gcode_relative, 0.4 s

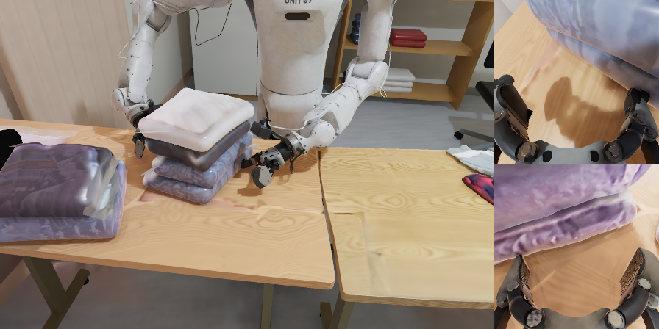R 260 -392 34, 68 60 -42, 72 -67 19, 120. L 351 -118 39, 44 -82 -37, -90 -37 -24, 120. Camera 1142 -62 622, -82 -5 -57, -8 100 1

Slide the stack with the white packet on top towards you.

T1 G91 G1 X2.2 Y5.1 Z8.6
T2 G91 G1 X-4.1 Y-7.4 Z11.0 A0.2 B0.1 C0.1 S120.2
